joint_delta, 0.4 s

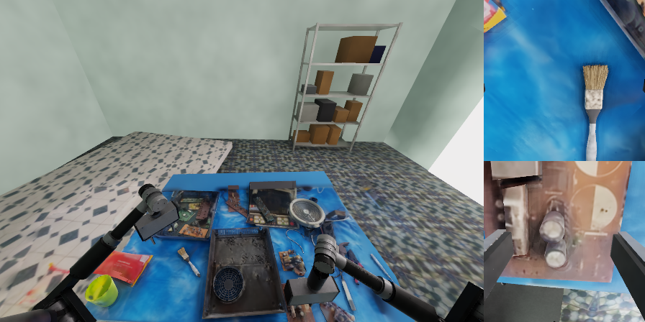R joints 136 -63 -149 -106 53 106 58, 372 -221 54, 1 -1 -100, 9 -100 1, 49. L joints -114 -78 126 -106 -16 117 -85, 574 354 149, 10 10 -99, 72 -69 0, 81. Torso joints 466. Base. Camera 138 1 820, 85 1 -53, 2 -100 0

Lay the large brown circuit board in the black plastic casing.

R477496510510478488484483 L500500500500500500500501 B500500500
